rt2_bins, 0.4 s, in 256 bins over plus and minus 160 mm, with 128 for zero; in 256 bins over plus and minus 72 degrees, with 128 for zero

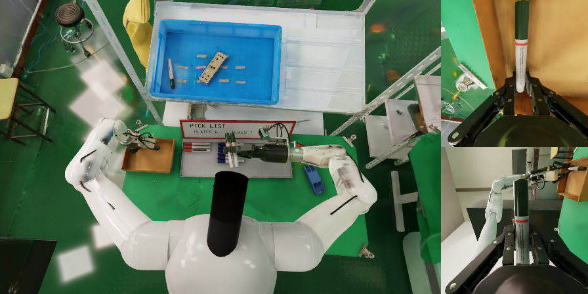R 340 -21 333, 6 100 -1, 0 -1 -100, 17. L 467 433 21, 18 7 -98, -98 11 -17, 17. Camera 32 10 1247, 33 -1 -94, 1 -100 1

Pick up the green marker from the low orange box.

0 128 128 128 128 128 128 255 123 126 147 127 128 129 255
